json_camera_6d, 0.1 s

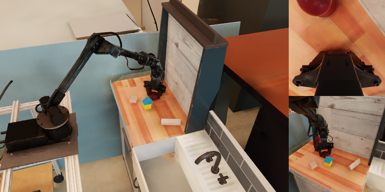R 44 -7 1067, 1 76 65, 90 27 -34, 39. Camera 701, 0 -76 -65
{"arm": {"position": [0.044, -0.007, 1.067], "rotation": [0.437, -0.589, 0.680, 0.899, 0.273, -0.341], "gripper": 0.039}}

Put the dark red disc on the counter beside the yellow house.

{"arm": {"position": [0.044, -0.006, 1.068], "rotation": [0.438, -0.591, 0.678, 0.899, 0.273, -0.343], "gripper": 0.056}}
